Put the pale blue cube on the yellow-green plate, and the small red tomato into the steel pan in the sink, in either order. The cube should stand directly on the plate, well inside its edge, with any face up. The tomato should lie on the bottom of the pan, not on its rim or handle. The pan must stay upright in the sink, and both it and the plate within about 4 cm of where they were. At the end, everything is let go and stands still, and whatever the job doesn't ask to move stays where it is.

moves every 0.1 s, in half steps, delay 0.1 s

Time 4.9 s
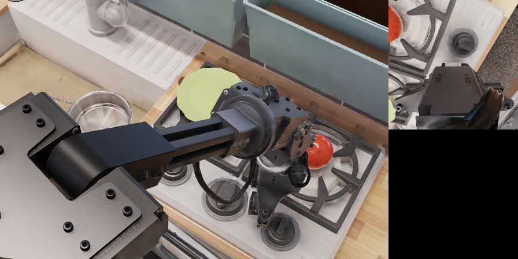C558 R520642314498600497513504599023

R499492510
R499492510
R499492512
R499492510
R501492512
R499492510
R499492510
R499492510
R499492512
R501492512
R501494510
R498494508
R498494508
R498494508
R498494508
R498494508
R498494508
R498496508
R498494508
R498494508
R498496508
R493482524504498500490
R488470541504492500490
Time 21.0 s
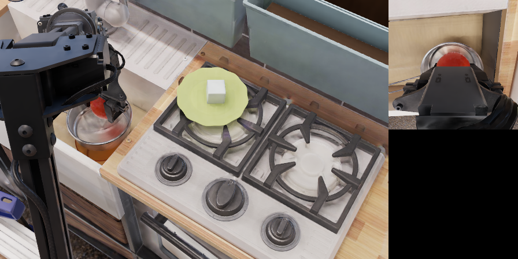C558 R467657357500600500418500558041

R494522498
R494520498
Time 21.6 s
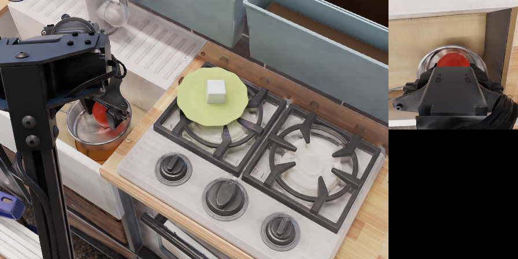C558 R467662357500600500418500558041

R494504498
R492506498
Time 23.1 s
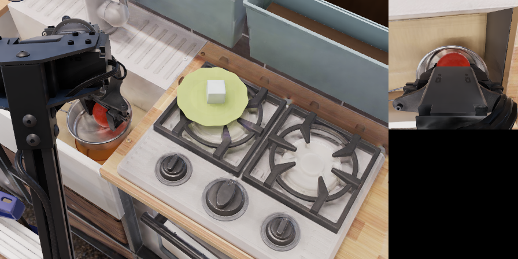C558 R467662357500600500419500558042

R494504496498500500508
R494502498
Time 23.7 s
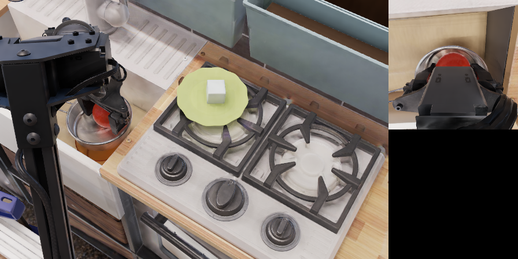C558 R467663356501600498419502558050

R496426504
R496398506506502502500
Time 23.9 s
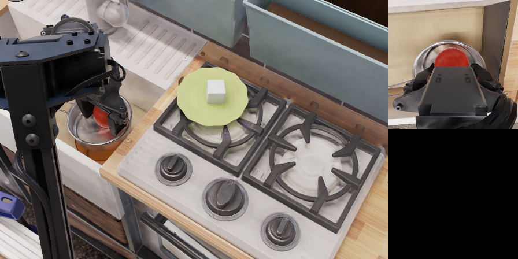C558 R467658355501600494419504558050

R498402496508502502500
R499416486506500502500
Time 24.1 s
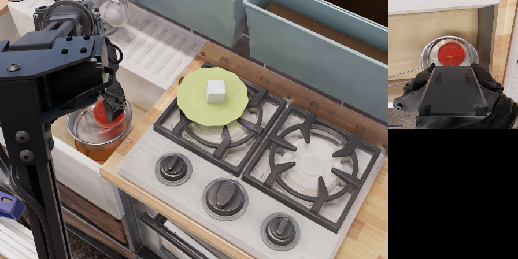C558 R467650355501600496419503558050

R497450490
R498480496
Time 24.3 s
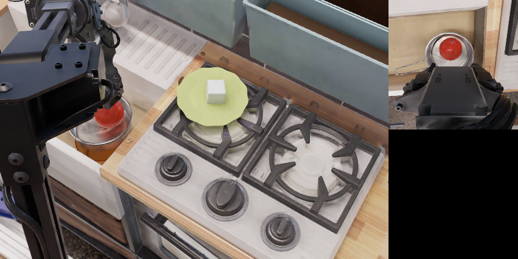C558 R467642355500600499419501559050

R498496498
R498496498
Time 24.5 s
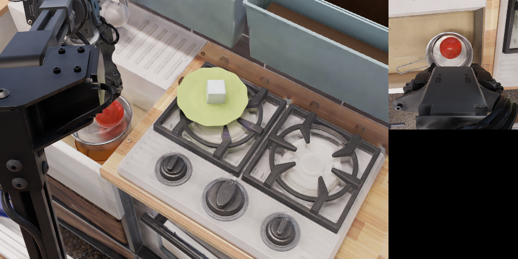C558 R467642354500600499419501559050

R498494498
R498494498
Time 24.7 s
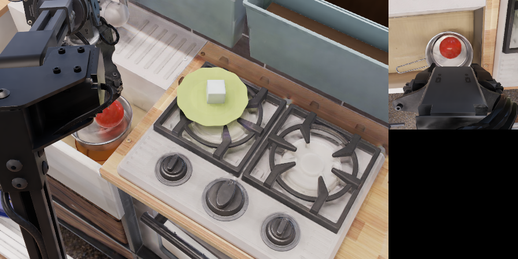C558 R467642354500600499419501559050

R498496498
R498496498
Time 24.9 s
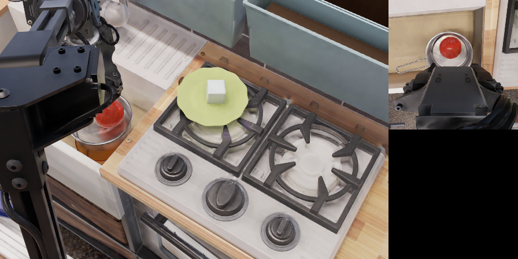C558 R467642354500600499419501559050

R498496498
R498494498
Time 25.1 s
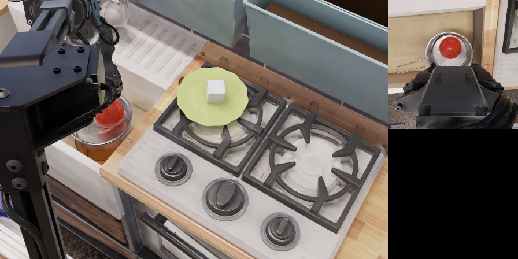C558 R467642354500600499419501559050

R498496498
R498496498
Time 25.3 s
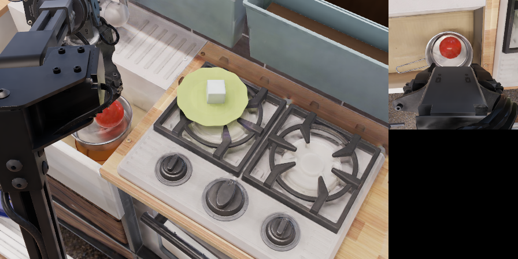C558 R467642354500600498419501559050

R498496500
R498496500
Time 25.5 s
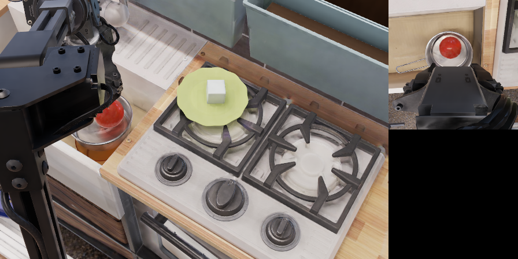C558 R467642354500600498419501559050

R498496498
R498496500
R498496500
R498496498
R498496500
R498496498
R498496498
hold
R498496498
done
